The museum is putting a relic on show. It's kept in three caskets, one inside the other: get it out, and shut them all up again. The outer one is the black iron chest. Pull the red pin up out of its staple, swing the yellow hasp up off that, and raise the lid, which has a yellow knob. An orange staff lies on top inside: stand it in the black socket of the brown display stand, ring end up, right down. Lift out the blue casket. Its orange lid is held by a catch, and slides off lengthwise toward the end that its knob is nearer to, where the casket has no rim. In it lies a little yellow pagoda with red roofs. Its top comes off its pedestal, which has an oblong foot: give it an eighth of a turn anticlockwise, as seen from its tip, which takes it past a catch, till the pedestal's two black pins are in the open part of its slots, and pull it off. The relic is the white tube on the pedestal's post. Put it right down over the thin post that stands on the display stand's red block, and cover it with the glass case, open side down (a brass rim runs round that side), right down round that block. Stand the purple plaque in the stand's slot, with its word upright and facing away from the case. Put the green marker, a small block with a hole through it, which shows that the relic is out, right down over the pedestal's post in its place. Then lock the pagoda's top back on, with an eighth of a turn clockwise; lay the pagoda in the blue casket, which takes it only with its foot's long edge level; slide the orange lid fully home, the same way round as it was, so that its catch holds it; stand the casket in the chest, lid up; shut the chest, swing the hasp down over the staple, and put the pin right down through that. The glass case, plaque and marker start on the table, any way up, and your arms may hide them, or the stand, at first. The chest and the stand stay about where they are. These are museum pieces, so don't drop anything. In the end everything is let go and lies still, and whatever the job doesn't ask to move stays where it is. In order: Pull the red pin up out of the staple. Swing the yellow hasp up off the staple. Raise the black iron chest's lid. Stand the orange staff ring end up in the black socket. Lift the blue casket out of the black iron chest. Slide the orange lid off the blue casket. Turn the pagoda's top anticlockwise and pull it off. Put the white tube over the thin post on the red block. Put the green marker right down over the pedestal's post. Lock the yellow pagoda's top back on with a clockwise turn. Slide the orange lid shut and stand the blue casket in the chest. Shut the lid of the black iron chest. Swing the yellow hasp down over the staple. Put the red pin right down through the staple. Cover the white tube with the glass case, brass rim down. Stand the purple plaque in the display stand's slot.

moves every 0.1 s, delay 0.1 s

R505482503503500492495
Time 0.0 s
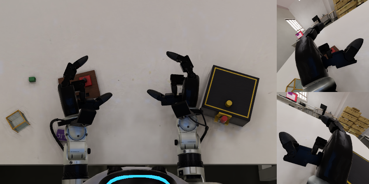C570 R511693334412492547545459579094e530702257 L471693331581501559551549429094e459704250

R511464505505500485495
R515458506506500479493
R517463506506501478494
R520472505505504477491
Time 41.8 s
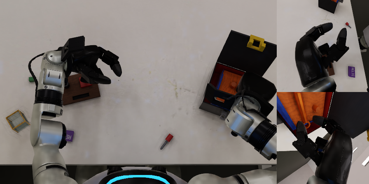C570 R564706320500600501537499593028e573656268 L481691329575497434437464431028e444679290

R499508500
R500509500
R500507500
R500504500499500501475
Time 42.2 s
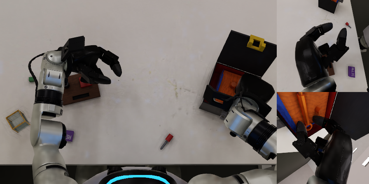C570 R564708320500600501537499593028e572657269 L481691329575497434437464431028e444679290

R500502500499500501475
R500502499499500501485
R500501499499500500495
R500501499499500500495
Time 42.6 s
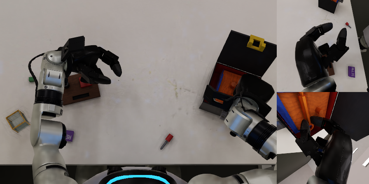C570 R564709320500600501537500593009e572658269 L481691329575497434437464431028e444679290

R500501499499500500495
hold
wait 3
R499491499 L511499490
R500481499 L522499480
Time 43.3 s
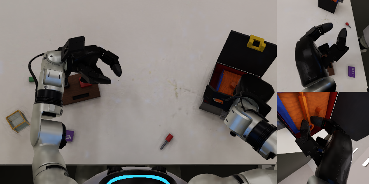C570 R564709320500600500537500593009e572657269 L481691329575497434437464431028e444680289

R499480500 L524497480
R498473500502499500495 L516495489
R497465500 L507497496
R497470501 L503500499
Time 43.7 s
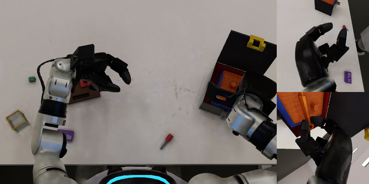C570 R565701320500600499537501593009e573653267 L487691323575497434437464431028e444685286

R489484502505492499495
R484492503509485498495
R479492504513481497495
R476492505514479497495
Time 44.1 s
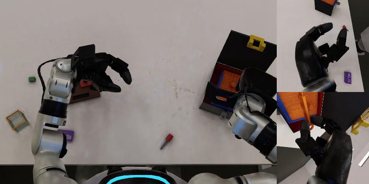C570 R562696319501600504528496596009e573650265 L487691323575498434437464431028e444685286

R475492505514479497495
R476492505514479497495
R476493504513479497495
R476493503513479497495
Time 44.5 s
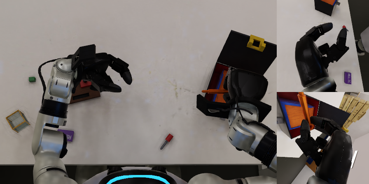C570 R554694320501598519504481598009e574649262 L488691323575497434437464431028e444685286

R475493503514479497495
R475494502514479497495
R476494502513479497495
R476493502513480497495
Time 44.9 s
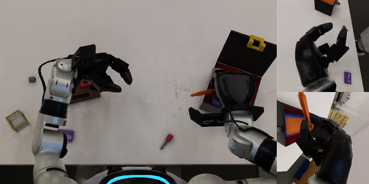C570 R546692321498594533480467592009e574649261 L488691323575497434437464431028e444685286

R477493502513480497495
R477494502513480497495
R476495501513479497495
R477495501512480497495
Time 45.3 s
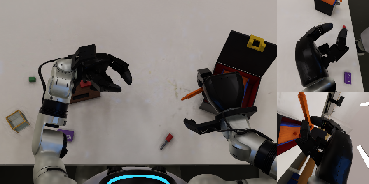C570 R538690322492589545458456579009e574650260 L488691323575497434437464431028e444685286

R477495501512480497495
R477495501512480498495
R477495501513480498495
R477495501512480498495
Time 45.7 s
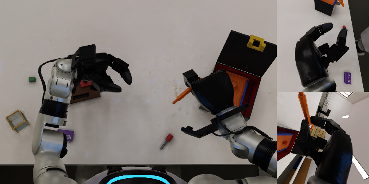C570 R531689322483582554440448560009e574652262 L488691323575497434437464431028e444685286

R477494501512480498495
R477493501513480498495
R477493501513480498495
R477493501512480498495
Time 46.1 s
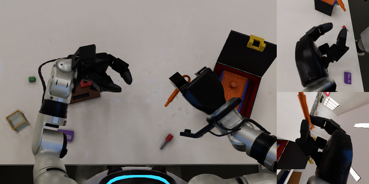C570 R523688323472575560426443537009e573654265 L488691323575497434437464431028e444685286

R478493501512480498495
R478493501512480498495
R478494501512480498495
R478493501512481498495
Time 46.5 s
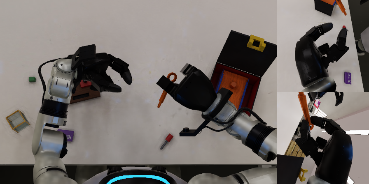C570 R515686323460568562419443510009e572657270 L488691323575497434437464431028e444685286

R479493501512481498495
R479493501512481499495
R479493501511480499495
R479492501511480499495
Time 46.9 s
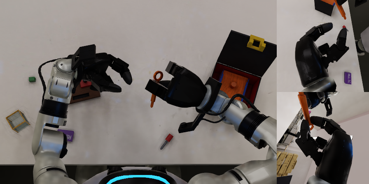C570 R508685323448560560418446482009e569659276 L488691323575497434437464431028e444685286

R479492501511481499495
R479492501511481499495
R486493501508488500495
R488493502507489500495
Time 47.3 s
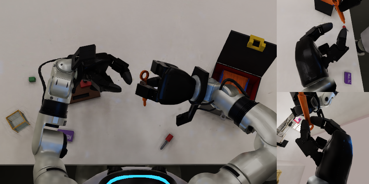C570 R500684323436555554423453457009e564660283 L488691323575497434437464431028e444685286

R487492501507489501495
R485491501507488500495
R491493501504492501495
R493493500504493501495
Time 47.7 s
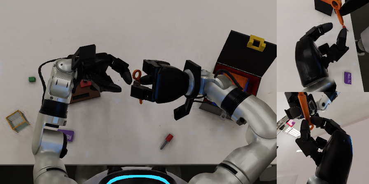C570 R497684324431553550428459444009e561660287 L488691323575497434437464431028e444685286

R492492500504493502495
R489491500505492502496
R489491500504492502496
R490491501504492502496
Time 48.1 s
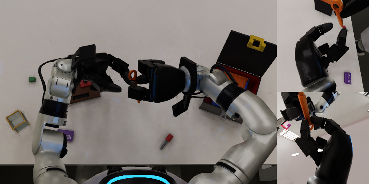C570 R494683324428551546432462437009e558660289 L488691323575497434437464431028e444685286

R493492501503494502496
R495492500502496502496
R497492500501498502496
R496492499501499503496
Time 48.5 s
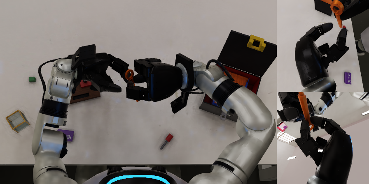C570 R493683324426551544436465432009e556660291 L488691323575497434437464431028e444685286

R496492499500499503496
R496492499500499503496
R497493500500499503496
R497494500
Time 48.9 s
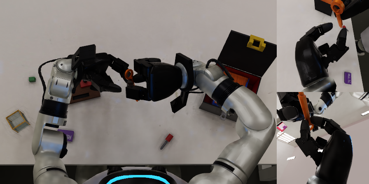C570 R493683324426550544436465432009e556659291 L488691323575497434437464431028e444685286

R498496500
R500498500
R500499500
hold
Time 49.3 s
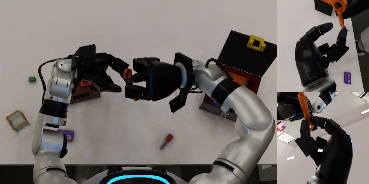C570 R492681324424549543437463431009e556659291 L488691323575497434437464431028e444685285

hold
L505500496500499499500
L508500493501498498500
L510499492502497497500
L509496494502498497500
L506496497
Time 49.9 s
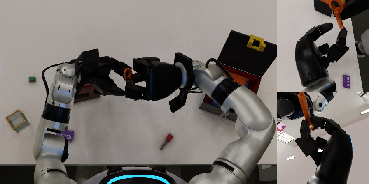C570 R492681324424549543437463431009e556659291 L490692321576497435439465429028e444688283

L505497497
L505498495
L506497494
L507497494
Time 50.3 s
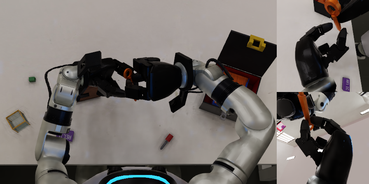C570 R492681324424549543437463431009e556659291 L492691320577497436439466428028e445689282

L505498495
L503499497500500499475
L502499498499500499475
L502498498499500499485
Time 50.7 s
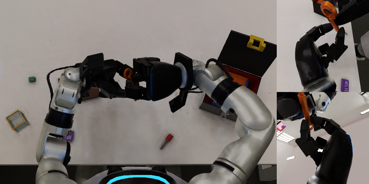C570 R492681324424549544437463431009e556659291 L493691319577497436439466428014e445690282

L501498498499501499494
L501498498500501498494
L501499499500501498494
hold
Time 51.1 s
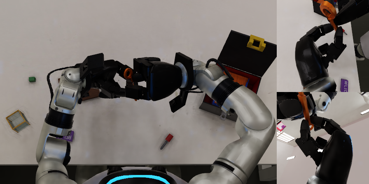C570 R492681324424549544437464431009e556659291 L493691319577497437439466428010e445690282

hold
hold
hold
R500500500500500500519
R500500500500500500519
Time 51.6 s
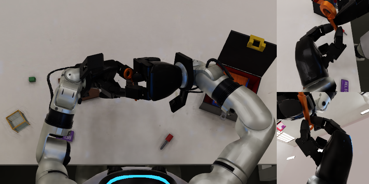C570 R492681324424549543437463431009e556659291 L493691319577496436439467428010e445690282

R500500500500500500513
R500500501500500500510
R500500501500500500507
R500500501500500500506
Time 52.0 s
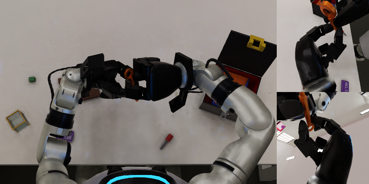C570 R492681324424549543438463431016e556659291 L494691318576495435438467429010e446690282

R501500501500500500505
R501500500500500500505
R512494494500501499505
R523487487500501499505
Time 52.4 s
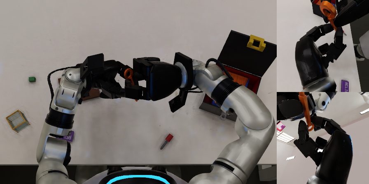C570 R493681324424549543437463431017e557659290 L494691318576496436438467429010e445690281

R531494489498507497506 L488503504503494504494
R531505494496512495505 L475505508506488507494
R520509498496510496505 L479504507506489506494
R522510500497512496506 L478504508507488507494
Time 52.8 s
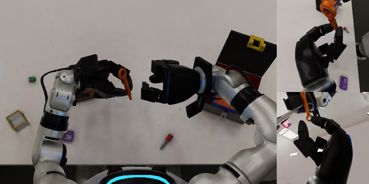C570 R504680322432553550429466439018e564656284 L489692320581501441445467423010e443690280

R528513501496515495506 L473507510509486509494
R524511501497512496505 L478506508507489507494
R523512500496512496506 L477506509508488507494
R529515501495515494505 L472507511509486509494
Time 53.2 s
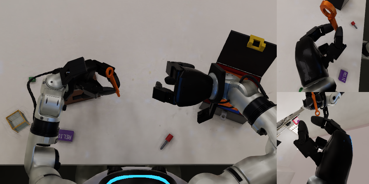C570 R512683323443558558418469451019e568654278 L481693322587510453458469415010e439690276

R524512500496513495505 L476506508507488508494
R523512500496513496506 L476505509508488508494
R529515501495515495506 L471506510509486509494
R525513501496513495505 L476506509507488508494
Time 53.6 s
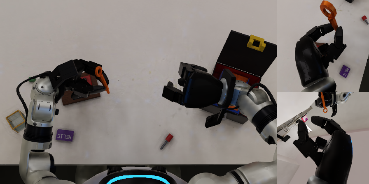C570 R521686324457563564410473467020e571653273 L474695324592520466472473408010e436691273

R525513501496513495506 L475505509508488508494
R531515501495516494506 L470506510509486510495
R526513500496513495505 L475506508507488508495
R526514500496513495506 L474505509508488509495
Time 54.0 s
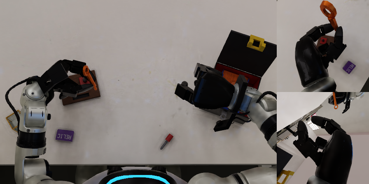C570 R531690325473568568404478484021e572652269 L465697327594530481488478403010e434691269

R531516501495516494505 L470507510509486510495
R527514500496514495505 L474507507507488509495
R529514501496514495506 L472506508507487509495
R535516501495517494506 L468507510508485510495
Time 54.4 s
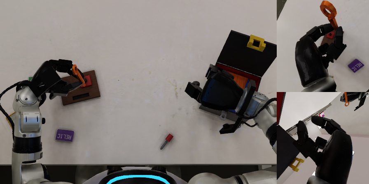C570 R539694325487571569401483499022e573651266 L458699330592538497502486401010e433692266

R530514500496514494505 L473506508506488509495
R528513500496514494505 L473506507506488509495
R528513500496513495505 L473507507506488509495
R530514499496514495505 L472507507506488509495
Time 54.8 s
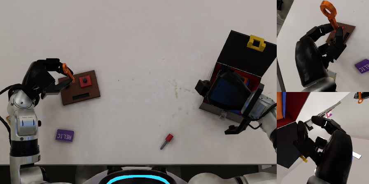C570 R548697327502574567402490515023e573651264 L450700332589545512516494401010e432692264

R522510498497510496505 L480505504504492507495
R519509498497509496505 L488508501502495504495
R518509498497508496505 L492510500500497503495
R518509498497508496505 L493511500500498503495
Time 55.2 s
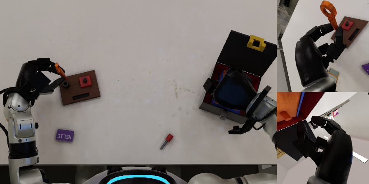C570 R554699327512575565403494525023e574651264 L445702334586547521524499403010e432693263

R516508498497507497505 L493510499500498504495
R514508497497506497505 L495509499500498504495
R514508497497506497505 L495509499500498503495
R513508497498506498500 L496509499499499503495
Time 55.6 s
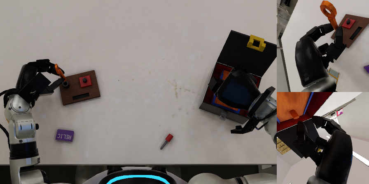C570 R558701328519576563405497532024e574651264 L444704334585548522525500403010e433693262

R514508497498506498500 L495510498499499503495
R511507497498505498500 L496508498499499503495
R508506497498503498500 L496506499500499503495
R505506496498502499500 L496505499500499503495
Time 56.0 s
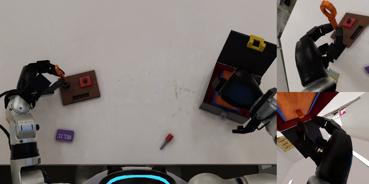C570 R561701328523575562407498536024e574651264 L444705334585548522525500403010e433694262

R505506496 L496505498499499503495
R505506496 L496504498499499503495
R504505496 L496504498499499503495
R503504497 L497503499
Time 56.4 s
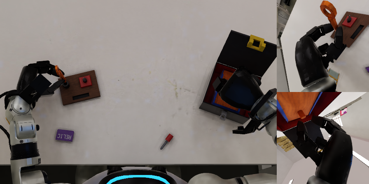C570 R561702328523576561407499537024e574651264 L444706334585548522526500403010e433694262

R502502499 L498501499
R502501499
hold
hold
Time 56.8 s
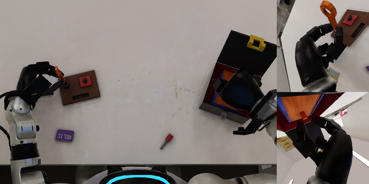C570 R562703327524576560407500537024e574651263 L443706334584550522526500403010e433694262

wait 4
L500500500
hold
L500503501
L500505501
L500507500
L501506500
L502506500
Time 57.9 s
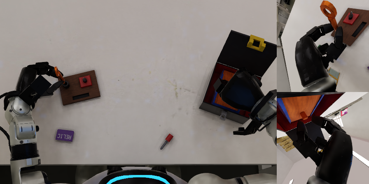C570 R562703327524576560407500538024e574651263 L443707334583550523526500404010e433694262

L502507501
L502509501
L502510500
L501509500
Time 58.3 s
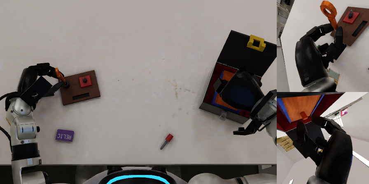C570 R562703327524576560407500538024e574651263 L443709334584550523526500403010e434694262

L500509500
L500510500
L501509500
L501507500
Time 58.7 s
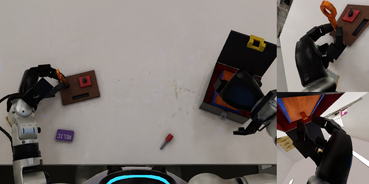C570 R562703327524576560407500538024e574651263 L443711334584550523526500403010e434695262

L501504500
L501503500
L501503500
L501503500
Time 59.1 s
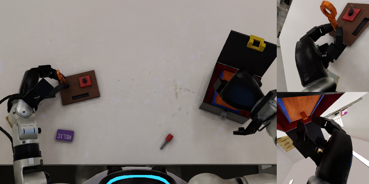C570 R562703327524576560407500538024e574651263 L443712334584550523526500403010e435695262

L501502500
L501502500
hold
R500504503
R500507506
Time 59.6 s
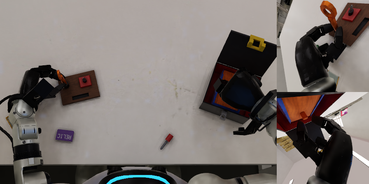C570 R562703327524576560407500538024e574652264 L443712334584550523526501403010e435695262

R500509507
R500508506
R500505504
R501504504
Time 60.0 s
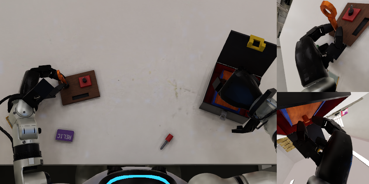C570 R562706329524577559407499538024e573654266 L443712334584550523526501403010e435695262

R501505505
R501506506
R501505504
R500503502500499500474
